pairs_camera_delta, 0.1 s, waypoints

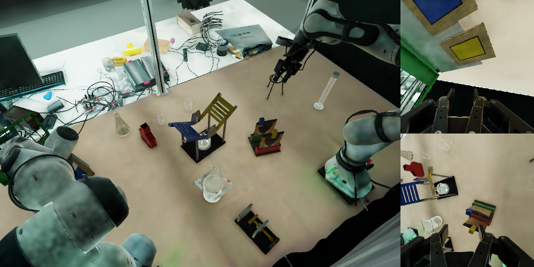R 367 -244 1154, -36 71 60, 82 -7 57, 61. L -650 207 975, -65 60 47, 47 80 -37, 40. Camera 1154, 0 -60 -80

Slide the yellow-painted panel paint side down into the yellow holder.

R: position x=+0 y=+0 z=+0 rotation rx=-0.4 ry=-0.6 rz=+0.1 grip=+1 | L: position x=+15 y=-1 z=-14 rotation rx=+4.6 ry=-6.9 rz=-2.8 grip=-1
